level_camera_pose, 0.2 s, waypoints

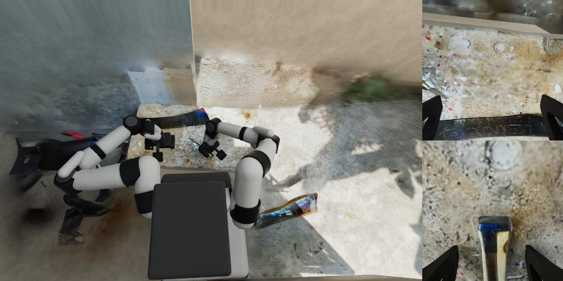R 1 1185 534, 0 100 0, -67 0 -75, 57. L -225 1010 478, -1 100 1, -100 -1 -6, 89. Camera 1201, 1 89 46, 100 -1 0
R500796384500600500433500425057 L444752370499600501400499494089

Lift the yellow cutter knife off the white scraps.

R500797384500600500433499425057 L444753369
